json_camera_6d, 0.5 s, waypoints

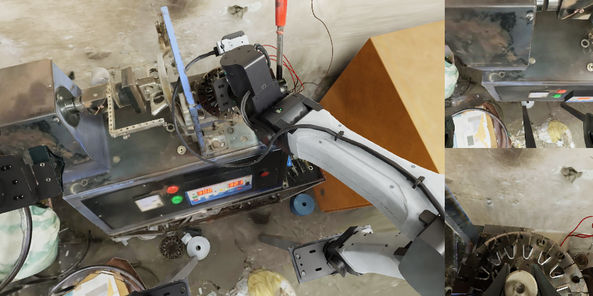R 12 -163 601, -29 -54 79, 93 -35 10, 16. L -296 36 406, -13 -17 98, 96 -26 9, 98. Camera 1015, 0 -29 -96
{"right": {"position": [0.012, -0.163, 0.601], "rotation": [-0.227, -0.764, -0.604, 0.930, -0.355, 0.099], "gripper": 0.016}, "left": {"position": [-0.296, 0.036, 0.406], "rotation": [-0.236, -0.951, -0.201, 0.963, -0.257, 0.085], "gripper": 0.098}}

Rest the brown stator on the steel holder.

{"right": {"position": [0.015, -0.159, 0.607], "rotation": [-0.239, -0.776, -0.583, 0.933, -0.350, 0.083], "gripper": 0.000}, "left": {"position": [-0.296, 0.036, 0.406], "rotation": [-0.236, -0.951, -0.201, 0.963, -0.257, 0.085], "gripper": 0.098}}
